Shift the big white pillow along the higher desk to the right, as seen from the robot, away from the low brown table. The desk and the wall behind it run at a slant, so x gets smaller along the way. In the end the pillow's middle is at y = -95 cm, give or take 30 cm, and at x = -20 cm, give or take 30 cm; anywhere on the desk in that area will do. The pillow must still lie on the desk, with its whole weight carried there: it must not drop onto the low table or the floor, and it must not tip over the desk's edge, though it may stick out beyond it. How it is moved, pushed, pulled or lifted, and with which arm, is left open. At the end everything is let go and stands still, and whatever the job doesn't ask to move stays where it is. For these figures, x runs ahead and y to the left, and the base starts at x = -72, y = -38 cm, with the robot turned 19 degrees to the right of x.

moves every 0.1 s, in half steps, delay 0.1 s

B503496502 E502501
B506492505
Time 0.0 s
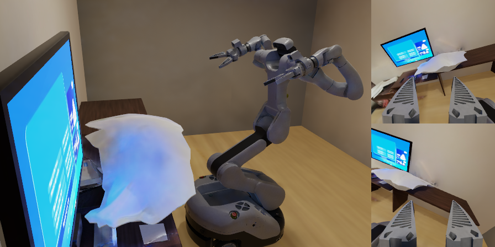C520 R552598813412534467456468584119e668622872 L610599660412535469479529593119e743615712 E500530

B508488507
B511484509
B512483509
B512482509
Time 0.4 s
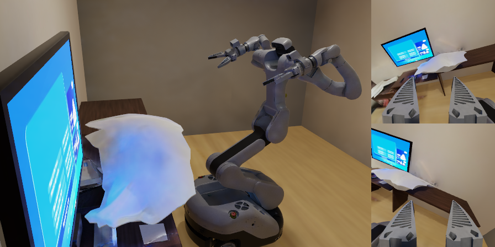C520 R549598814412534466455468583119e664622875 L608599662412535468478529593119e742615715 E500530

B512482509
B512482509
B512482509
B513482509
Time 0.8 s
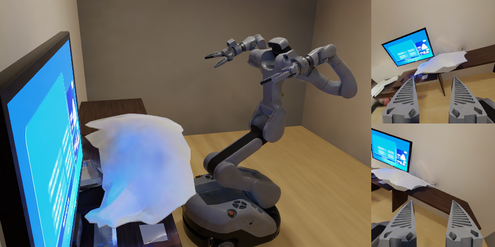C520 R543598816413534465454468583119e657622879 L606599666413535466476529593119e738615721 E500530

B513482509
B513482509
B513482509
B513482509
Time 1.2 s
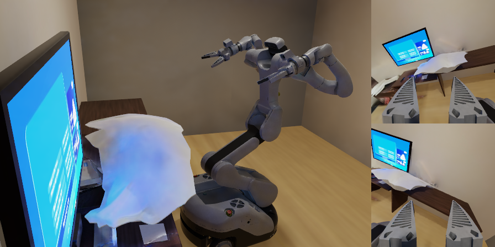C520 R537598818414534463452468582119e650622883 L603600669413536465474529592119e734615726 E500530

B512482509
B512482509
B512483509
B512483510
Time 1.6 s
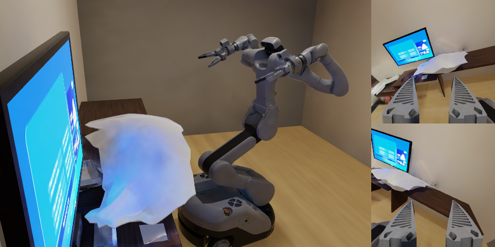C520 R533598820414534462451468581119e645622887 L600600671414536463473529592119e731615731 E500530

B513483510
B513482509
B513482509
B513482509
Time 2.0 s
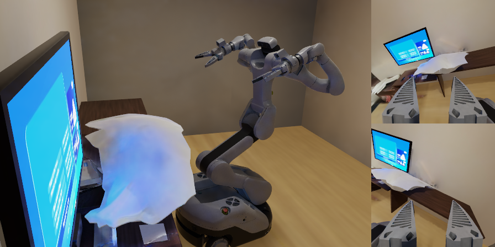C520 R527598821415534460449468580119e638622890 L598599674415535462471529591119e727615737 E500530

B512482509
B512482509
B512482509
B512482509
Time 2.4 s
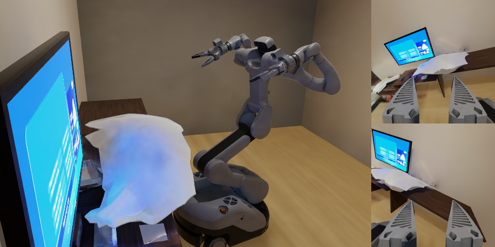C520 R521598823416534458448468579119e630622894 L594599677415535460469529591119e722615742 E500530

B513482509
B513482509
B513482509
B512482509
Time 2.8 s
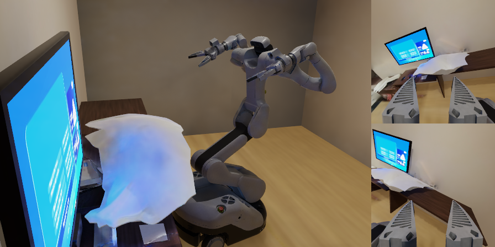C520 R515598824417534457446468578119e623622898 L591599680416535459467529590119e718615748 E500530

B512482509
B512482509
B512482510
B513482510
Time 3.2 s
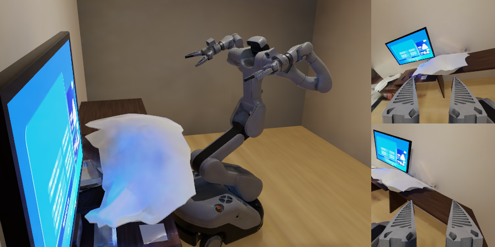C520 R510598826417534455445468577119e616622901 L588599683417535457466529590119e714615753 E500530

B513482509
B513482509
B510486506
B507491504
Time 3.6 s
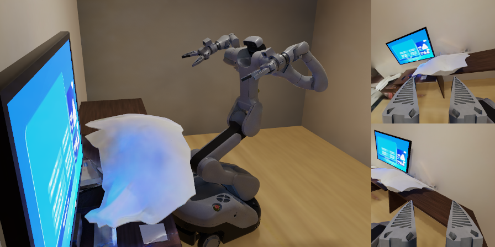C520 R505598827418534454444468576119e610622904 L585599686418535456464529589119e710615757 E500530

B504494502
hold
hold
hold
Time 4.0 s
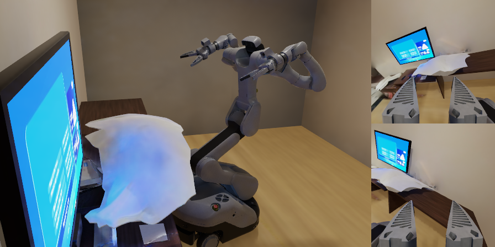C520 R502598828418534454443468576119e608622905 L584599686418535455464529589119e708615759 E500530

hold
R500498500e500502500
R498492496496498500500e498504499
R497482489490496501500e492510498
R494472490486496504500e490516497
R491462488483496506500e487520495
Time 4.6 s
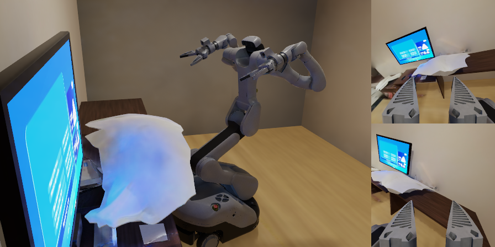C520 R502597826419532451442471576119e607623905 L584599686418535455464529589119e708615759 E500530

R486452488478494506500e483522493
R484446488475494507500e481524493
R480440491471494506500e478528490
R477436496466494506500e477532489
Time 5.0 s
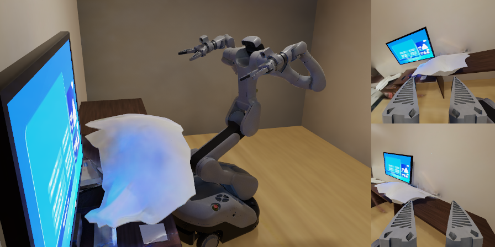C520 R499587822422520441438484577119e603629903 L584599686418535455464529589119e708615759 E500530

R471432502465494505500e474534485
R468432507463494504500e472534484
R462434513459494504500e470538480
R454438520455496502500e468542475
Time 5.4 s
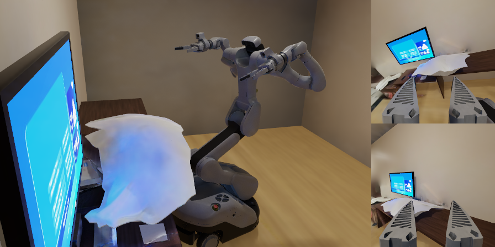C520 R494576821425504434434501575119e598635900 L584599687418535455464529589119e708615759 E500530

R447444527454498499500e468540475
R441454530455498497500e468538472
R433466533455498494500e467540469
R425480533454498492500e467540465
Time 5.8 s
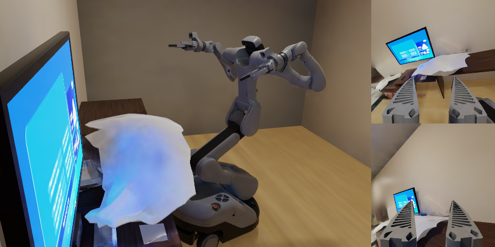C520 R481567826427483434432530567119e591644894 L584599687418535455464529589119e708615759 E500530

R417496531454500487500e468540460
R412512525454500483500e469538459
R409530517457498482500e471538455
R407546504458498480500e472536453
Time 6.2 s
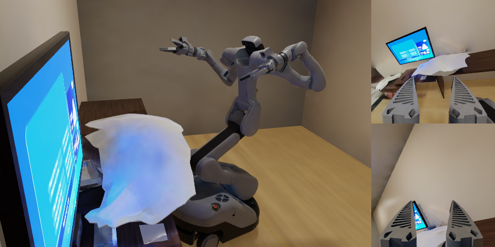C520 R465570829426473439436555554119e586651887 L584599687418535455464529589119e708615759 E500530

R407562490460500477500e475534451
R407578476465500473500e477530452
R413590459468498472500e476526454
R421600440472496472500e479524453
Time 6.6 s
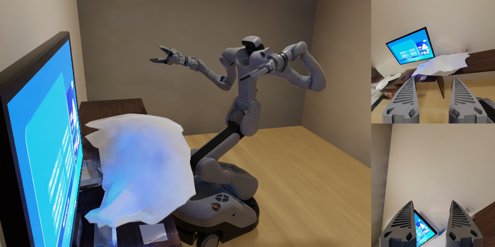C520 R446586823421472445448578534119e582657877 L584599687418535455464529589119e708615759 E500530

R432608426476494470500e480522454
R443614411479494469500e482520455
R457616399483494469500e487518455
R471614391487494471500e489516459
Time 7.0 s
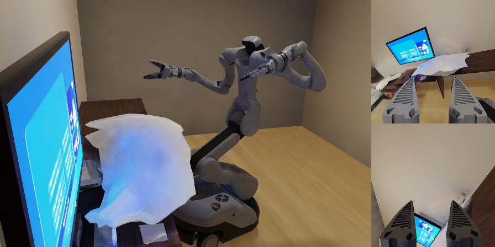C520 R434611804419482444467593517119e579662868 L584599687418535455464529589119e708615759 E500530

R486612385488492472500e491512460
R498610383493492473500e492512463
R510606383496490475500e491510467
R521596385498490476500e492508470
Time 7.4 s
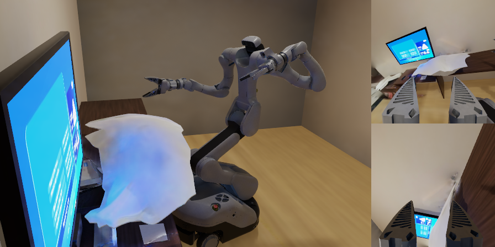C520 R434639775422497438489599509119e578664859 L584599687418535455464529589119e708615759 E500530

R528590392499492478500e494506471
R532580401501492482500e496506475
R535574412503492483500e494504478
R537564420504492486500e495504481
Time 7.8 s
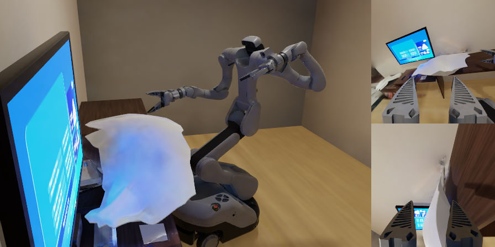C520 R443658752427509433504599509119e577666855 L584599687418535455464529589119e708615759 E500530

R536554431503492488500e496502484
R530544444503494490500e496502486
R525534457502496492500e497502489
R517522471e498502492
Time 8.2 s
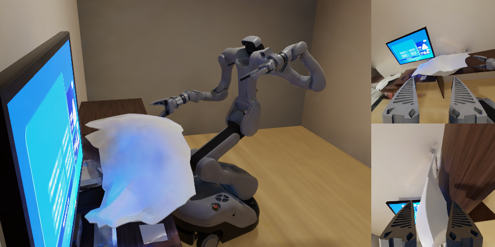C520 R450668741431516429511599512119e577666852 L584599687418535455464529589119e708615759 E500530

R507510483501498498500e498500496
R499500495e495500497
R497496498
R496496500
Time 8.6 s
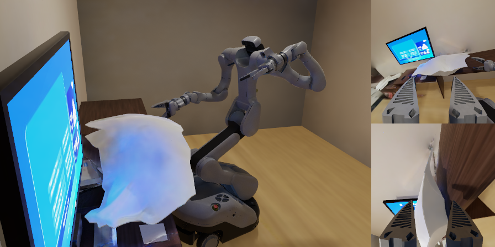C520 R452670738432517429512598513119e577666852 L584599687418535455464529589119e708615759 E500530

R496496500
R497496501
R496498502
R496498502
hold
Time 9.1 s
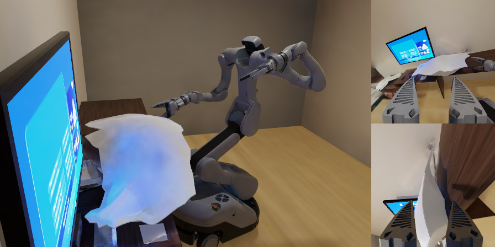C520 R452670738432517429512598513119e577666851 L584599687418535455464529589119e708615759 E500530

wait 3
R492502491
R484504484
R484502477
R484502472
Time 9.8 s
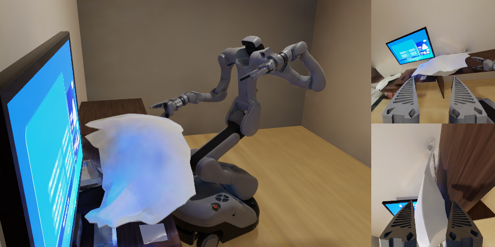C520 R449671737432518429512598513119e575666849 L584599687418535455464529589119e708615759 E500530

R484502472
R487502474
R487502474
R486504473
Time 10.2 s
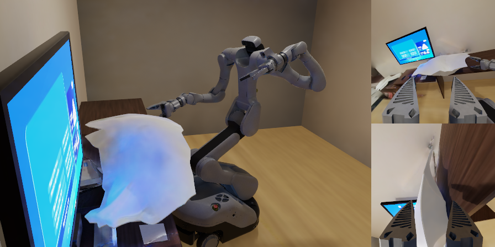C520 R444672732432518429512598512119e570666845 L584599687418535455464529589119e708615759 E500530

R484504472
R486502473
R489502475
R491502476
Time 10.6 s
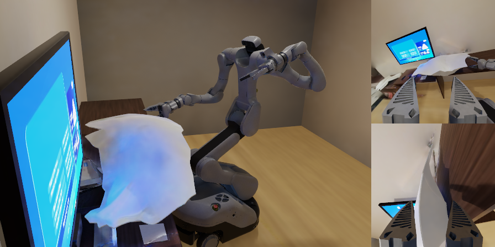C520 R441673729432517429512598512119e567666842 L584599687418535455464529589119e708615759 E500530

R493502480
R495502481
R495502481
R497502482
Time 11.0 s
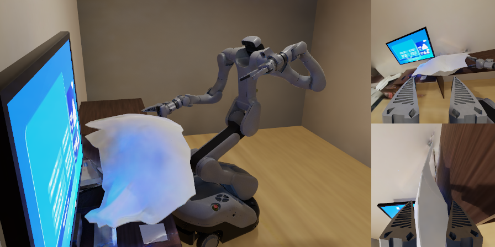C520 R438673726432517429512598512119e564666839 L584599687418535455464529589119e708615759 E500530

R496500484
R497502485
R500502484
R502502485
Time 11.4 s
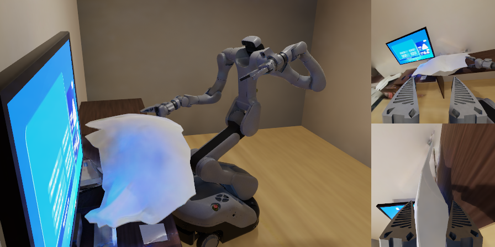C520 R436674724432517429512598512119e563666837 L584599687418535455464529589119e708615759 E500530

R501500487
R499502486
R499502486
R501502487
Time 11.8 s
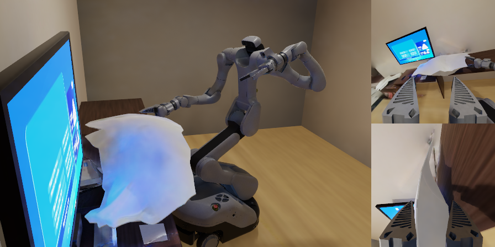C520 R434674723432517429512598512119e561665835 L584599687418535455464529589119e708615759 E500530

R501502487
R501502487
R501500487
R502502485
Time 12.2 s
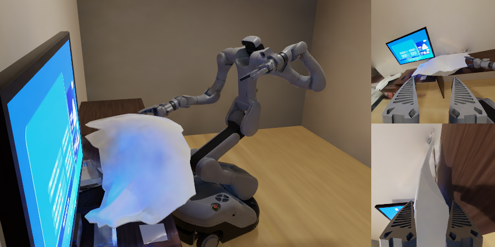C520 R433674721432517429512598512119e560665834 L584599687418535455464529589119e708615759 E500530

R502502485
R503502488
R505500491502500501460
R507500492502500501460
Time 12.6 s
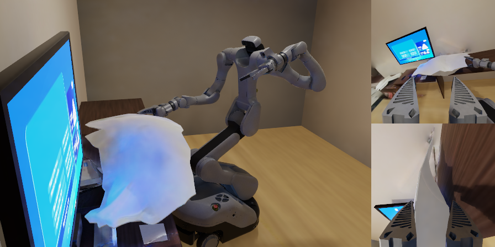C520 R433674720432517429512598513099e559665833 L584599687418535455464529589119e708615759 E500530

R506500494500500500460
R505500496500500500460
R505500496500500500460
R506500494500500500460
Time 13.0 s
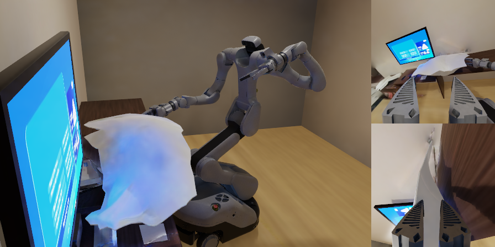C520 R433674720431517429512598512039e560665833 L584599687418535455464529589119e708615759 E500530

R505502496500500500461
R504504498500500500470
R504504498500498500473
R503504499500500500475
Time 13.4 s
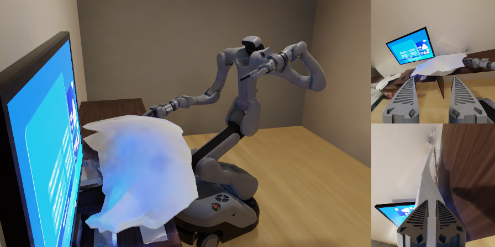C520 R433674720431517429512599512023e560665833 L584599687418535455464529589119e708615759 E500530

R503504499500500500477
R502504501500500500477
R502504501500500500478
R502504501
R502504501
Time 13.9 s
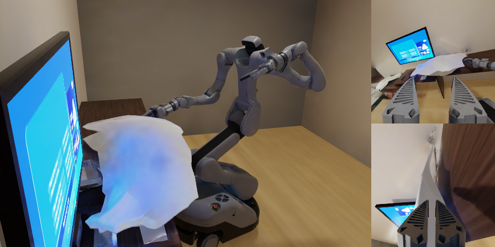C520 R433674720431516429511599512022e560665833 L584599687418535455464529589119e708615759 E500530

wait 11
R500504500501500498540
R500504500501500498540
R500500500500500500540
R497494501499500502517
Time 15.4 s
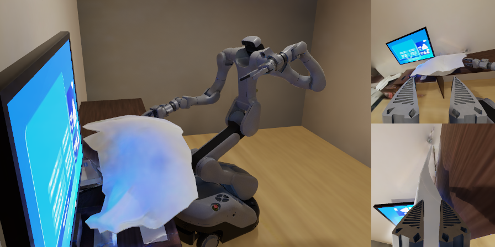C520 R433675719432517429512598513063e560665833 L584599687418535455464529589119e708615759 E500530

R499496502500500500508
hold
R497496501
hold
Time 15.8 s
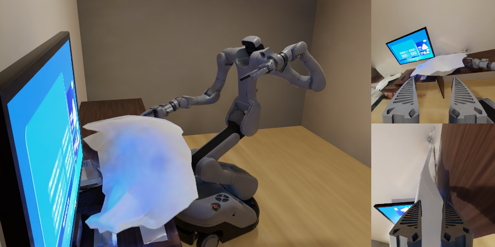C520 R433675719432517429512598513070e560665833 L584599687418535455464529589119e708615759 E500530

hold
R492498493500500500540
R486498487500498500540
R488496481499498502530
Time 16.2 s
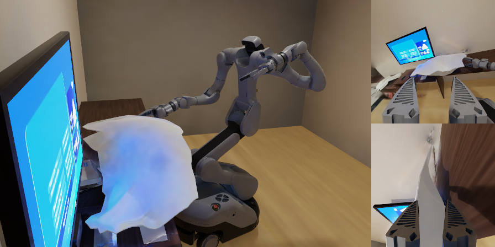C520 R432675719432518429513598513107e559664832 L584599687418535455464529589119e708615759 E500530

R488494481499498502513
R490496481500498500506
R492496482
R494496483
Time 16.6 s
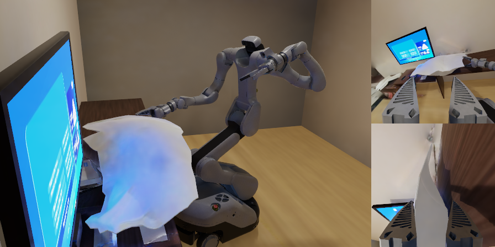C520 R430676716432518429512598513118e556663830 L584599687418535455464529589119e708615759 E500530

R495496485
R495496485
R496496486
R496494486
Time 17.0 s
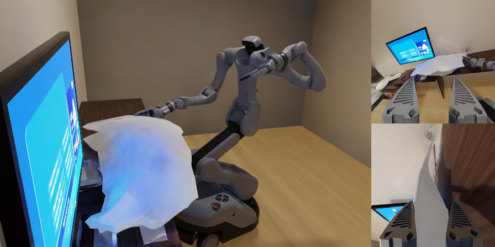C520 R428676715432518429512598513118e555663828 L584599687418535455464529589119e708615759 E500530

R496496486
R496496486
R496496486
R498496487499498502500
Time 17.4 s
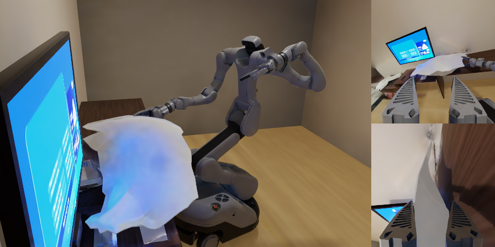C520 R427676713432518429513598513118e553662826 L584599687418535455464529589119e708615759 E500530

R497496489
R495496488
R496496486
R496496486
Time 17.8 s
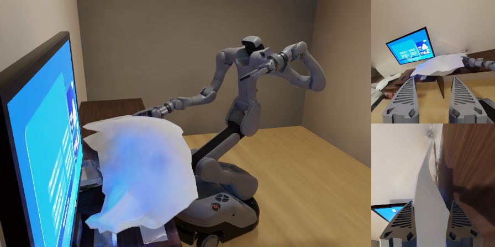C520 R426676712433517428512598513118e552662825 L584599687418535455464529589119e708615759 E500530

R497496489
R501494491
R504494493
R503496495
